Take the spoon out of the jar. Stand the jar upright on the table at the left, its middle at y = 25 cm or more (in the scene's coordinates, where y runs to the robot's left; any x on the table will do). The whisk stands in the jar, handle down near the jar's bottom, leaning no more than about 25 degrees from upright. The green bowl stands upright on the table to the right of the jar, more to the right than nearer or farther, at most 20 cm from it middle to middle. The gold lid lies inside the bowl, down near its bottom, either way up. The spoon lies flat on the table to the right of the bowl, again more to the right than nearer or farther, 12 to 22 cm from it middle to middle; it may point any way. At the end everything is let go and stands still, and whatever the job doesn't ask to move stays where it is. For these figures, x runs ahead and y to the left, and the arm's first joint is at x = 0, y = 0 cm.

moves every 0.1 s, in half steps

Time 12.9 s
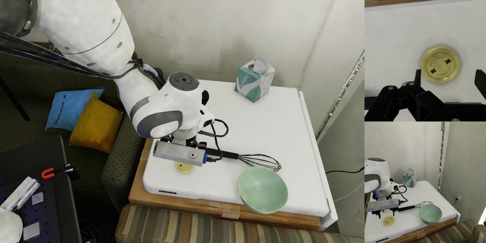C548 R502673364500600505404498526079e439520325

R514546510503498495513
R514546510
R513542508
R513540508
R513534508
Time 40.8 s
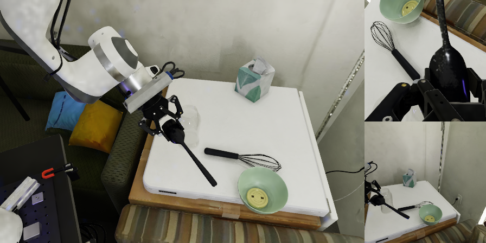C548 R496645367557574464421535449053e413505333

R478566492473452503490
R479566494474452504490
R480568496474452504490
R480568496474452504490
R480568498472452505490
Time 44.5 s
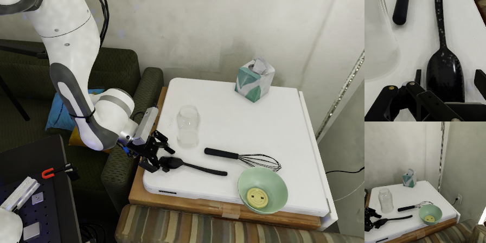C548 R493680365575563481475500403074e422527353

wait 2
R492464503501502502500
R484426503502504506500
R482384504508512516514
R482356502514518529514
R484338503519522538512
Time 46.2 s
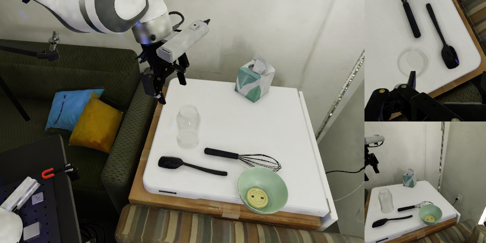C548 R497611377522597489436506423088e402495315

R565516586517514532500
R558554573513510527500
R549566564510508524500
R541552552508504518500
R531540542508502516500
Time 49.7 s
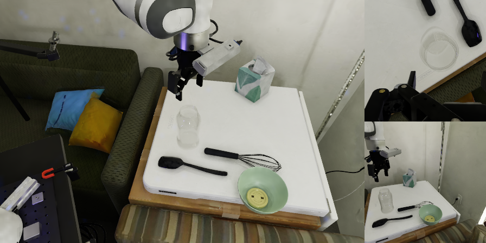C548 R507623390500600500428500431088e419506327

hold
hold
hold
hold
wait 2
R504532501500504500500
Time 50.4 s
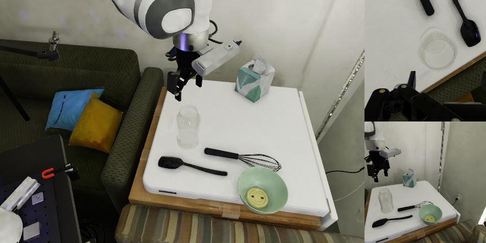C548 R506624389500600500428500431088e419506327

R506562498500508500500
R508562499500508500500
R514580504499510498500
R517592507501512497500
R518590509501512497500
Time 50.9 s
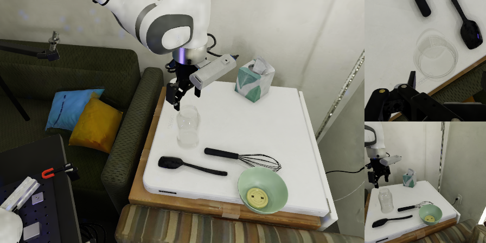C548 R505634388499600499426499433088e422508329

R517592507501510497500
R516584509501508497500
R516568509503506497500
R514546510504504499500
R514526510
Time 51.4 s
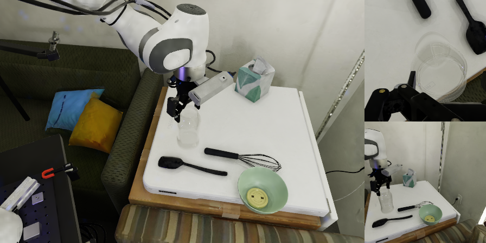C548 R505646388499600498424498435088e426513333

R514514510
R515510512
R515508512
R515510512
R512510511502502499460
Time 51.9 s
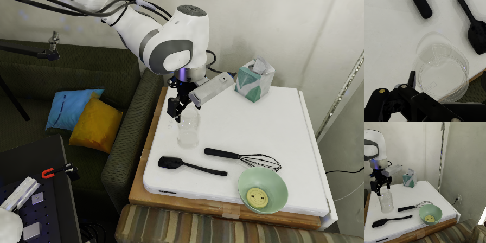C548 R506646388500600499424499435086e427513333

R509510509502502499460
R507508508500502500460
R504504505500502500460
R499502503500500500460
R498502501500500500460
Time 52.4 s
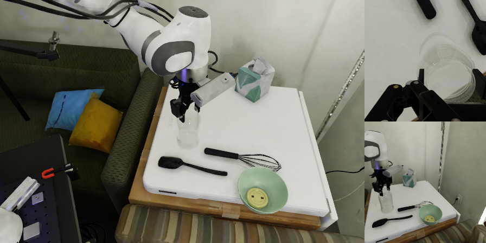C548 R507647389500600500424500436067e427514334

R498502501500500500460
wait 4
R498488501
R498474501
R498456501
R499438498
R501440496
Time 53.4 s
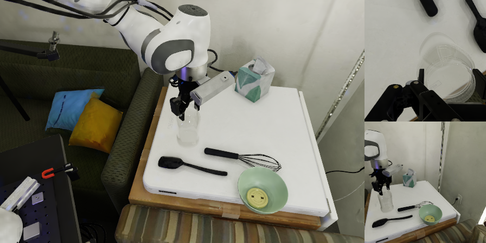C548 R507646391500600501423501436067e427514334

R499444490
R497452486
R495458485
R495462485
R495462485
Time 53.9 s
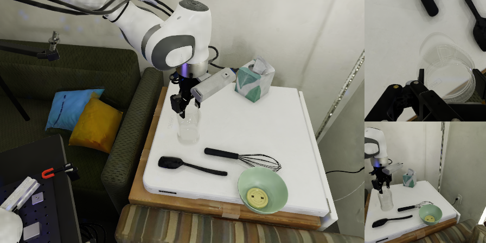C548 R508643391500600501423501436067e427513333

R496464487
R496472489
R497486491
R497500491
R497508492
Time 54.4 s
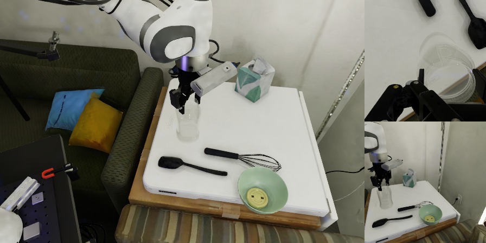C548 R507638390500600501423500436067e425511331

R500510494
R503506497
R507502502
R508502504
R506502506
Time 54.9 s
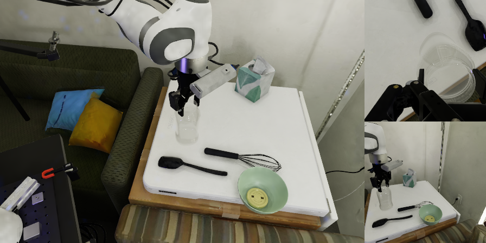C548 R507639389499600500423499436067e425511331

R506502506
R506502506
R504502505
R504502505
R501502504
R501502504
R501502502
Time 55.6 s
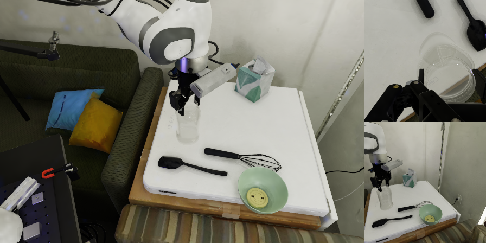C548 R507639389500600500424500435067e425511331

hold
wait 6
R506494532500512500490
R511490559500522500490
R508490556498518501490
R508492567497520503490
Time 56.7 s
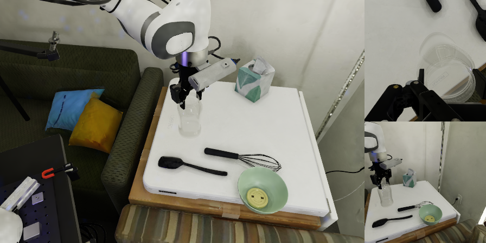C548 R508638396502600501419502442067e425513334

R510492573497526505490
R514490580497530505490
R516490587497532505490
R518492591497532505490
R518494593497532505490
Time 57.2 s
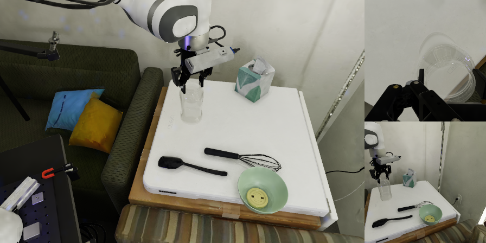C548 R511635412502600501409502458067e427519341

R519498595497534505490
R520502597497534505490
R520506597500534506490
R516522587500532506490
R515532575500528506490
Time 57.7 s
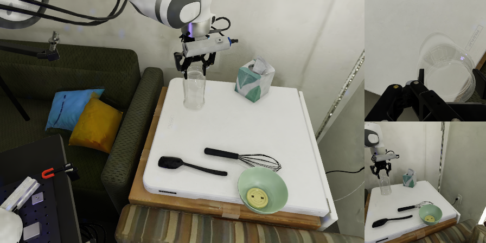C548 R513636429503600500403503477067e430530350

R511538559500524506490
R510536549501522508490
R506526536501516508490
R504522524503512508490
R499518515503506508490
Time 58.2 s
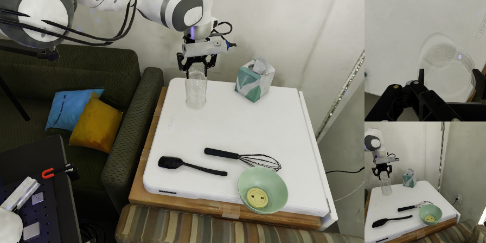C548 R516642436503600499401503487067e433540355

R496518508503504508490
R493516504503504508490
R493516504503504508490
R493516504503502508490
R496514506503502508490
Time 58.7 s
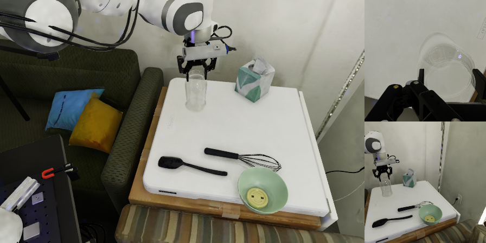C548 R516646436503600498401502488067e433543356

R496510506504502507490
R496506506504502507490
R496502506504502507490
R496500506504502507490
R496500506504502507490
R495500504504502507490
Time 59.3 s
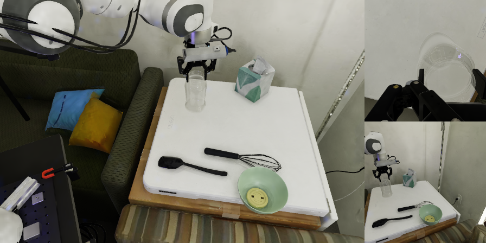C548 R515647436502600499401502489067e433544356

R496500501502502506521
R497500499501500504521
R497500499499498503521
R497502497499498503515
R494506496499498503506
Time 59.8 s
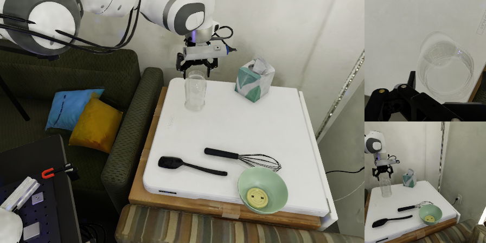C548 R515646437501600500401501490088e434544356

R496510495
R496510495
R499508496
R499504498
hold
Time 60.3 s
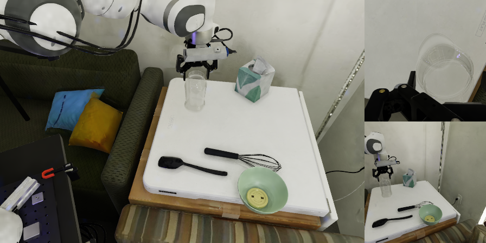C548 R515647436500600499401500489088e434544356

hold
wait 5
R499458498
R501418496499504498500
R509418465499512496500
R516432434496522495500
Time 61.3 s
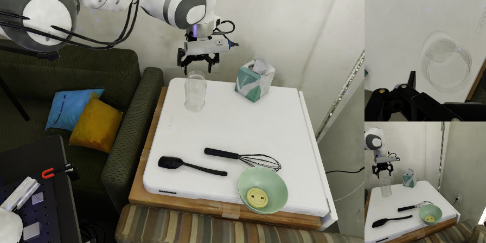C548 R517639436502600501400502491088e433541355

R521458404494530494500
R513482411494526496500
R513496411496528493460
R513504411495530491460
R514506404494534489461
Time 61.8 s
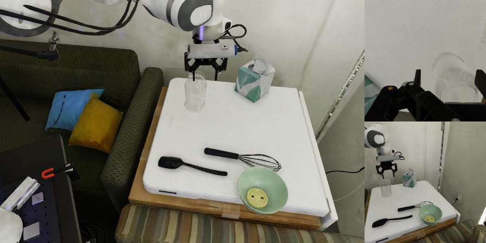C548 R522637421504600498400504506070e432533350

R511502420495528491471
R513502418496528489480
R515502413496530489490
R518504403496532487500
R513502418494526489500
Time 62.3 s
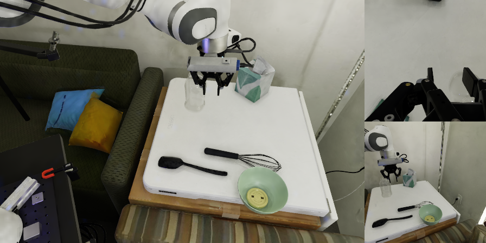C548 R527639407507600495403508522045e431528347

R513502418494526489500
R516504415494528487500
R521506404494532487500
R517504418494526487500
R516504417494526487500
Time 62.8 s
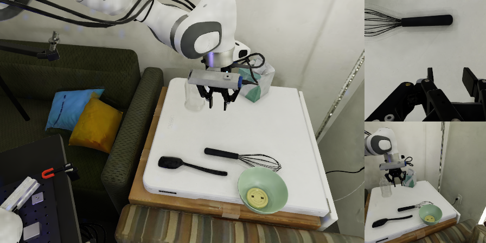C548 R532642392510599491408513537045e431526345

R518506416494528487500
R521508406494530487500
R518504420494524487500
R520504420494524487500
R518506416496526487500
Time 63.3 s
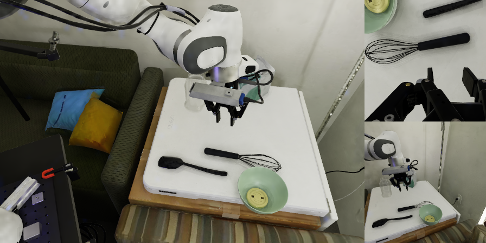C548 R536645378513598487416518551045e432525343

R522508408496530487500
R516506423494526489500
R520506420494526487500
R521506425494526487500
R521508425494524487500
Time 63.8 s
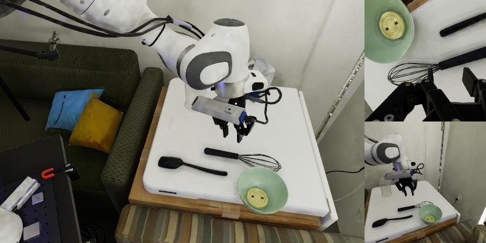C548 R540647364515597483426522563045e433525341

R521510432494522489500
R518510447494516489500
R517510456494514489500
R515510463495512491500
R515508468495512491500
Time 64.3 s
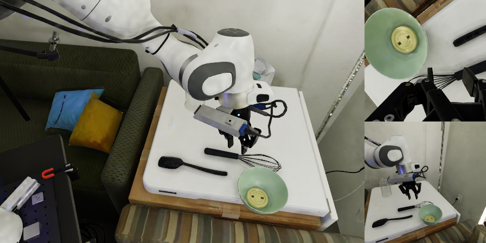C548 R542649356516597481432525569045e434525341

R515506470495510491500
R514506472495510491500
R514506472495510491500
R512506473496508493500
R512506473496508493500
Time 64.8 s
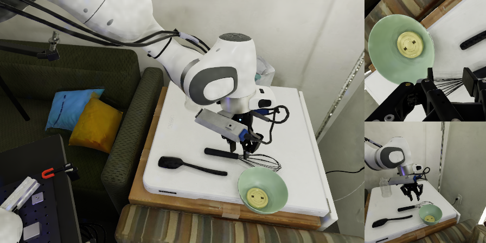C548 R544650352516597479436526572045e435526341

R512504479496506493500
R509502484496504493500
R509502489496504493500
R508500491497504492500
R508500491496504493500
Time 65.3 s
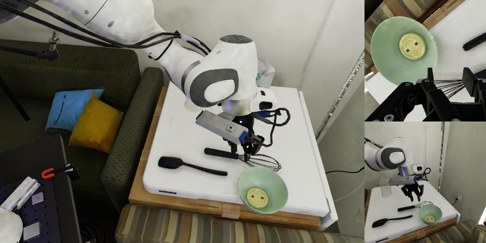C548 R544650351517596479437527573045e435526341

R507500489496502495500
R503500491
R503500495
hold
hold
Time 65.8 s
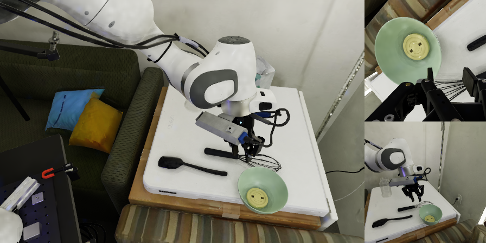C548 R545650350518596477438529573045e435526341

hold
hold
R504528492
R508556487
R512582479
R516598478
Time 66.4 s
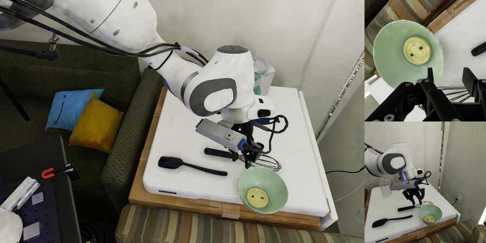C548 R545656347519595476438531572045e437529341

R516586486
R521578493
R525568500506502500500
R523550507506502500500
R518532511507502502500
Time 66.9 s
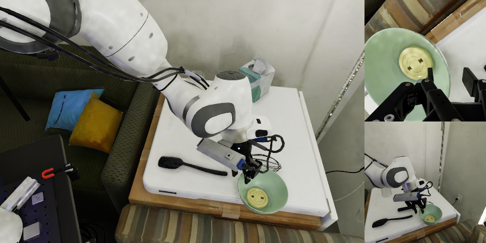C548 R547669343520595474438532571045e442538342

R513516515509502501500
R510506518509502501500
R508504518509502501500
R508504516509502501500
R507504515507504502500
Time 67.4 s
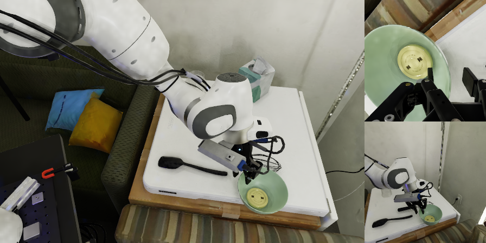C548 R548670344520595475439532572045e443539342

R506504511505502503460
R504504505503500503460
R501504502501498504460
R498504501501498504467
R497500499499498503476
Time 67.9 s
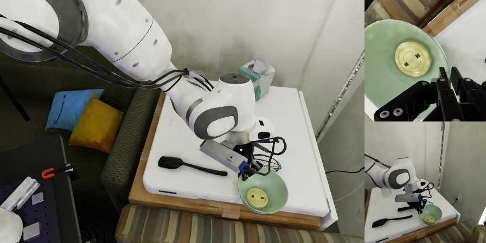C548 R549671345519596478439529574010e444540342

R496500499499498503486
R496498499499500503494
R496498499498500501494
R497498499500500500494
hold
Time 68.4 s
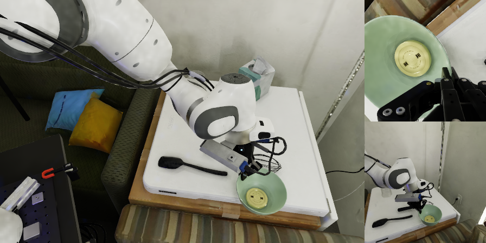C548 R549671345519596478438529573006e444539341

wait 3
R498480501
R498462501
R498440501
R497422499
R492432496
R489452493
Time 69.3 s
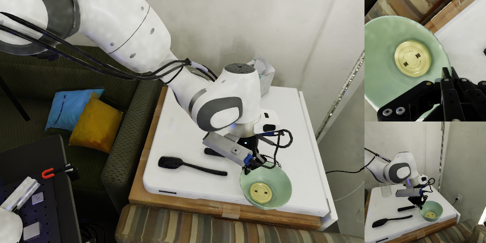C548 R550663346519596479439528574006e443536340

R484474491
R484486489
R484492489
R487490492
R491488492
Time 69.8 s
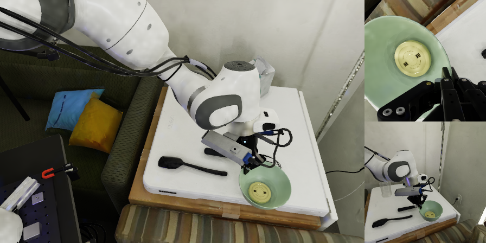C548 R549662345518596478438528574006e442534340

R494488496
R497490497
R499494496
hold
hold
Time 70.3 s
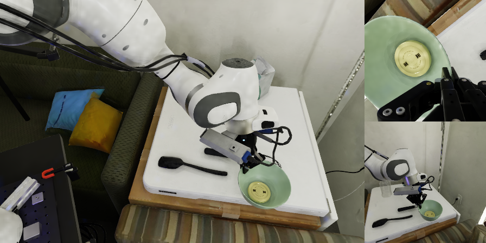C548 R548661345518596478438529573006e441533340

R504504501
R504504501
R504502501
R504502501
R504502501
R504502501
R504502501
R489492525
R472482547
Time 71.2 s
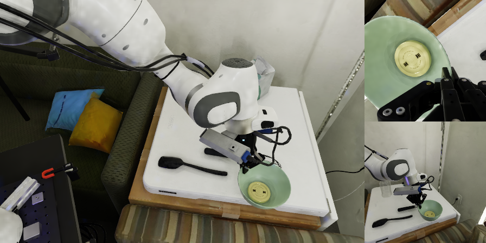C548 R548660345519596478438529573006e440532341

R470482550
R457480561
R445480563
R437480565
R448484545
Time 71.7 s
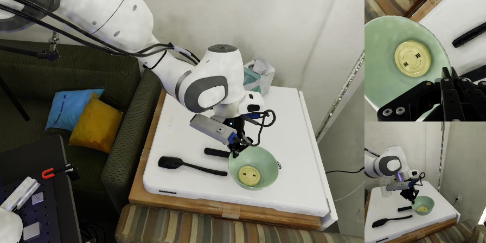C548 R541658359520596479438529573006e435531345

R444486546
R442486549
R437488559
R449488544
R446488547
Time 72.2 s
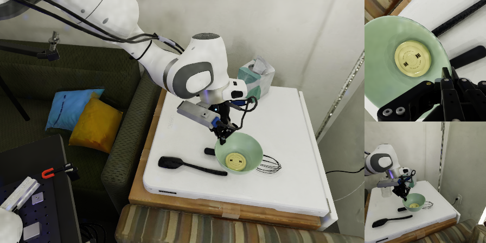C548 R533658371520596479438529573006e430529349

R445490550
R439490558
R451490544
R448492547
R447492549
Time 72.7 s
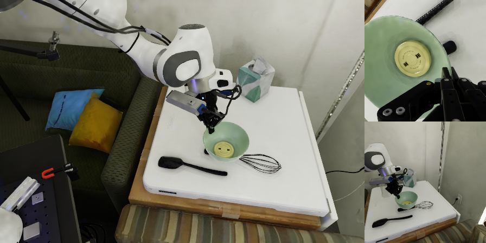C548 R525658382520596479438529573006e425528352

R441494558
R451494544
R449496551
R449496555
R445498563
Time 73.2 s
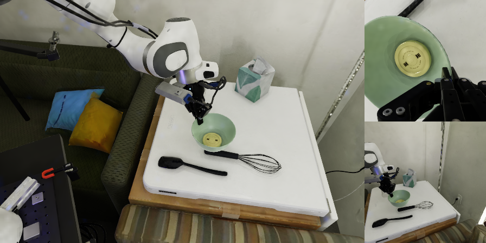C548 R516658393520596479438529573006e420528356

R458498550
R458502556
R455508561
R450514571
R462514557
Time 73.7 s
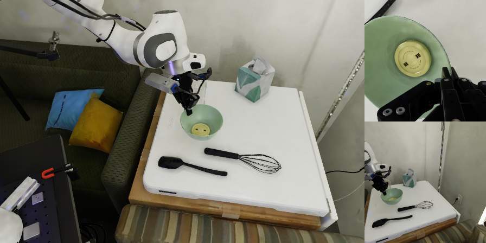C548 R507658404520596479438529573006e416529359

R467528553
R473536547
R477542544
R478540541
R482534535
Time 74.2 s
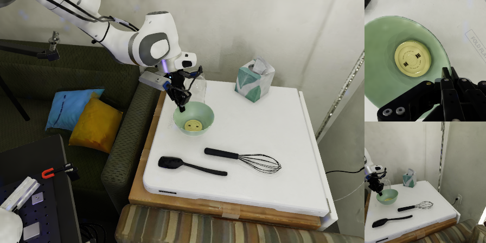C548 R501663412520596479438529573006e414532362

R489532525
R495530516
R497530509
R499530509
R499530509
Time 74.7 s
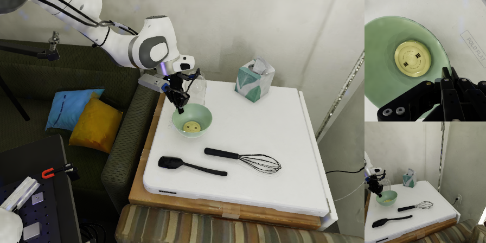C548 R500667413520595478438530573006e414535364

R499530511
R499530511
R500526513
R500520513
R501516515
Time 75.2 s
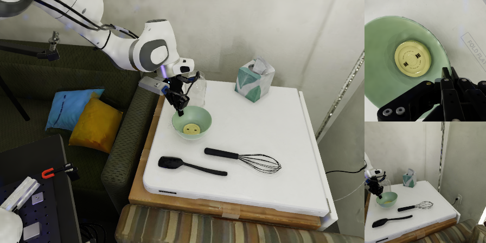C548 R500669412520595476438531572006e415537365

R501512515
R500512513
R500512513
R499512511501502504534
R499510509501502504534
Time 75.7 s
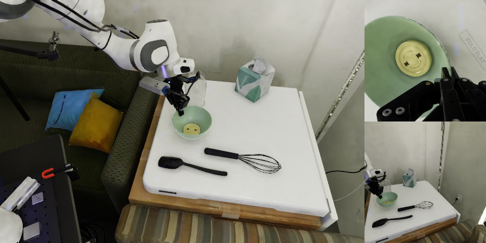C548 R500670414520595477438530573011e415538365

R497506505501502502533
R496504501501502502524
R495500497499502503514e505498496
R495498497499500503505
R497498497
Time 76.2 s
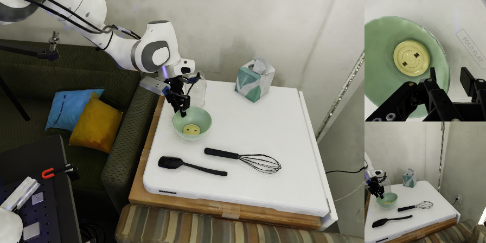C548 R500671415518596478439529574039e416539365

R499496496
R499496496
R499496496
R499496498
R501496497
R501496497
R501496497
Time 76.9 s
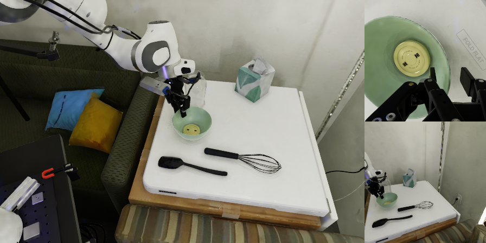C548 R500671414519596477438529573039e416539365

R499496498
R497496499
R497496499
hold
hold
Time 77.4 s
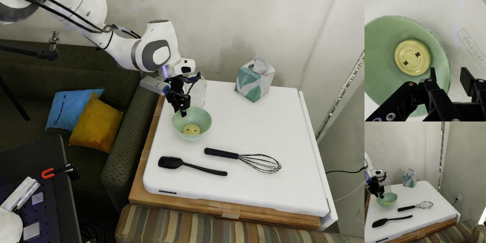C548 R500671414519596477438529573039e416539365

hold
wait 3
R492462507
R486422515502502499500
R506412498506512498500
R526416477508522499500
